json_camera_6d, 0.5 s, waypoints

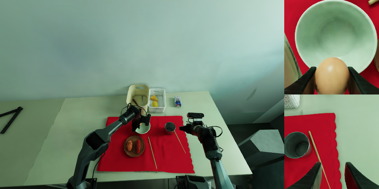R 294 199 751, 8 13 99, 99 5 -9, 31. L -30 210 912, 7 49 87, -26 85 -46, 41. Camera 920, -3 -66 -75
{"right": {"position": [0.294, 0.199, 0.751], "rotation": [0.065, -0.990, 0.126, 0.994, 0.054, -0.091], "gripper": 0.031}, "left": {"position": [-0.030, 0.210, 0.912], "rotation": [0.964, 0.193, -0.182, -0.257, 0.851, -0.459], "gripper": 0.041}}

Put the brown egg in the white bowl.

{"right": {"position": [0.294, 0.199, 0.752], "rotation": [0.067, -0.990, 0.126, 0.994, 0.055, -0.091], "gripper": 0.032}, "left": {"position": [-0.005, 0.235, 0.942], "rotation": [0.970, 0.164, -0.180, -0.232, 0.853, -0.467], "gripper": 0.036}}
